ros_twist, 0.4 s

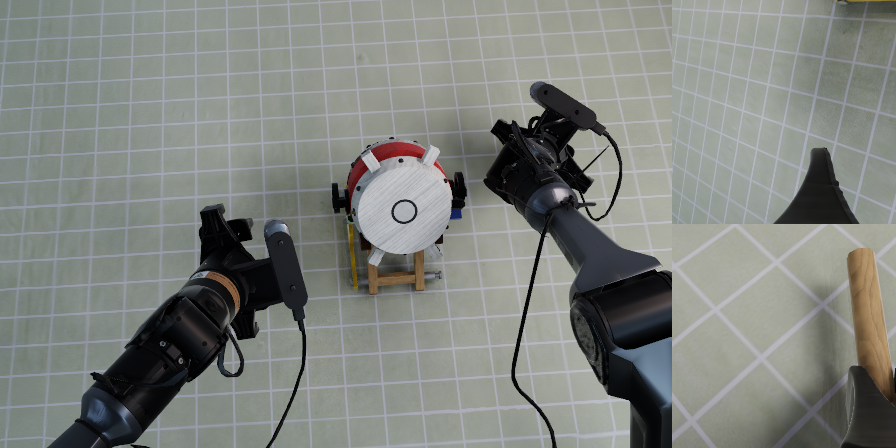R 509 -276 36, 48 -42 -77, -66 -76 0, 12. L 323 125 189, 64 -20 -75, -77 -20 -60, 51. Camera -5 42 1074, 37 -2 -93, -4 -100 0

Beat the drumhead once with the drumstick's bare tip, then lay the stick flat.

right_twist: {linear: {x: 0.001, y: 0.000, z: -0.027}, angular: {x: 0.00, y: 0.00, z: 0.00}}
right_gripper: {position: 0.000}
left_twist: {linear: {x: 0.000, y: 0.000, z: 0.000}, angular: {x: 0.00, y: 0.00, z: 0.00}}
left_gripper: {position: 0.052}
